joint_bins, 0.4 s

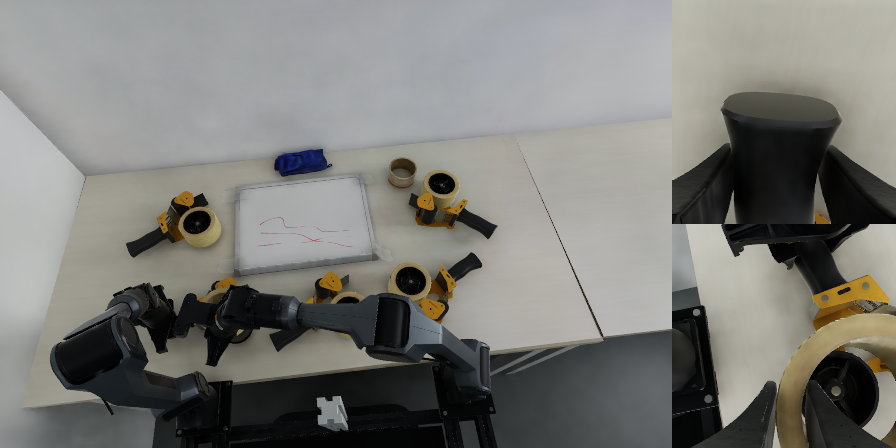R joints 76 125 -110 2 50 -3, 131 240 153, 11 46 -88, 97 -24 0, 16. L joints 24 91 -29 5 31 -86, 185 391 31, -1 0 -100, 98 19 -1, 47. Camera -114 -22 1001, 50 -3 -87, -9 -100 -2

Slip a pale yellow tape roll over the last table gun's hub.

128 126 149 129 109 127 0 128 128 128 128 128 128 9
